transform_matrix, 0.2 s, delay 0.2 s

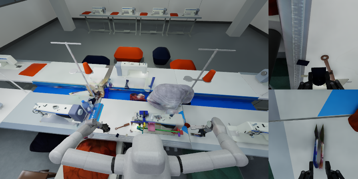R 282 -625 70, 0 0 -100, 99 -15 0, 25. L 325 356 102, 7 -40 -91, 100 7 5, 25. Camera -42 72 1210, 64 0 -77, -1 -100 -1
right matrix: 0.151 0.988 -0.002 0.282 0.988 -0.151 0.000 -0.625 0.000 -0.002 -1.000 0.070; gripper: 0.025
left matrix: -0.041 0.997 0.068 0.325 0.914 0.065 -0.400 0.356 -0.403 0.046 -0.914 0.102; gripper: 0.025

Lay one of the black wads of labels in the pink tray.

right matrix: 0.153 0.988 -0.002 0.282 0.988 -0.153 0.000 -0.625 0.000 -0.002 -1.000 0.070
left matrix: -0.060 0.975 0.212 0.353 0.812 0.171 -0.557 0.326 -0.580 0.139 -0.803 0.129; gripper: 0.005
